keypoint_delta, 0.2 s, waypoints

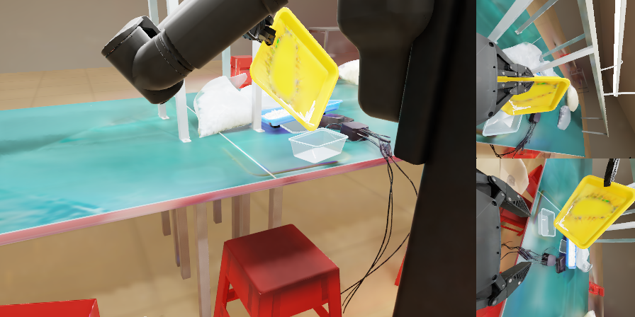R 481 235 1027, -54 58 61, 76 4 65, 108. L 82 81 1101, 28 35 90, 90 23 -37, 11. Camera 448, 0 38 92, 100 0 0

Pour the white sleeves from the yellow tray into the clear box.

L512497502510490497533491493
